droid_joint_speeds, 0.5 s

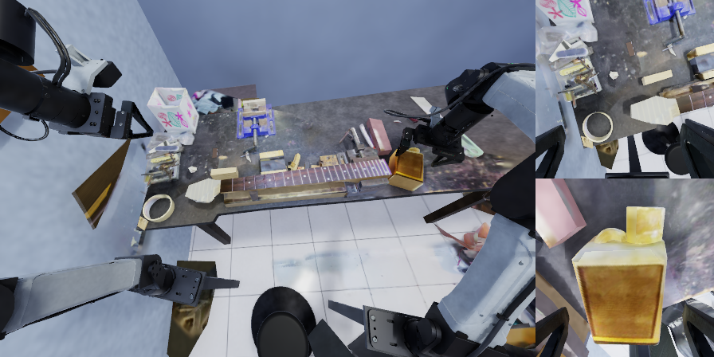R joints -7 132 119 -76 -3 7, 451 -361 86, 3 5 -100, -25 -97 -5, 98. L joints 12 76 97 -85 6 11, 268 351 313, 45 0 -89, 0 -100 0, 98. Camera 46 -13 564, 49 16 -86, 18 -98 -8

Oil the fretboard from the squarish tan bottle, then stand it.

[0.00, 0.01, -0.14, 0.15, 0.00, 0.00, 0.00, 0.00, 0.00, 0.00, 0.00, 0.00, 0.00, 0.00]
